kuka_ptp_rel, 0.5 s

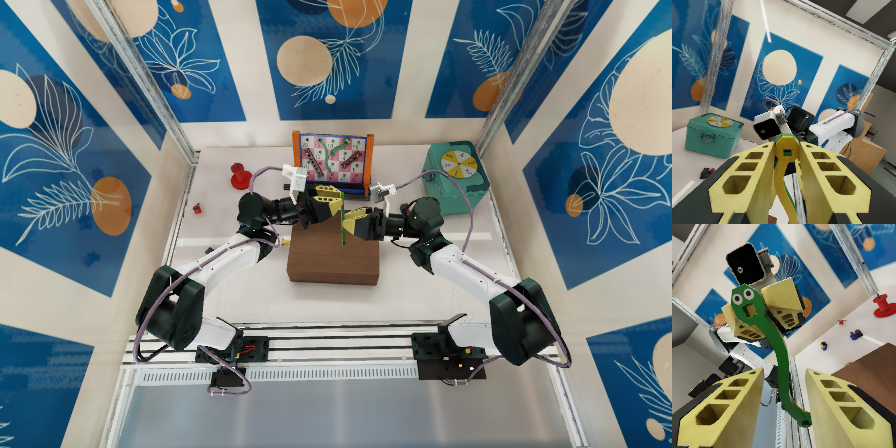R joints 28 75 39 43 -58 49, 244 -20 305, 8 99 6, 73 -2 -68, 39. L joints -28 83 48 60 55 -42, 267 0 368, 7 -97 23, -93 3 37, 23. Camera -146 7 973, 50 0 -87, -2 -100 -1

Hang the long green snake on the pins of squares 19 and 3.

R: PTP_REL {A1 0.11, A2 -0.21, A3 0.03, A4 -0.72, A5 0.03, A6 -0.17}
R: GRIP(0.0)
L: PTP_REL {A1 0.02, A2 0.01, A3 -0.01, A4 -0.05, A5 0.01, A6 0.13}
L: GRIP(0.0)
